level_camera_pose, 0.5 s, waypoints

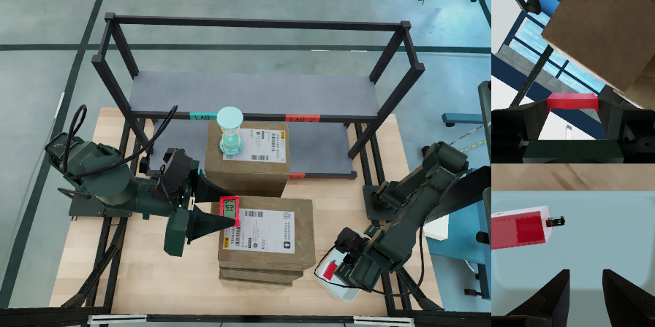R 346 924 124, -4 100 2, 68 1 73, 20. L -17 490 146, 98 18 -9, -2 56 83, 62. Camera 1028, 2 90 43, 100 -3 0
R586731281496600502568501573020 L496623286598518491498556583062

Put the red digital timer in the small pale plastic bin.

R586731281495600501567502574018 L496619290599513494492581558046
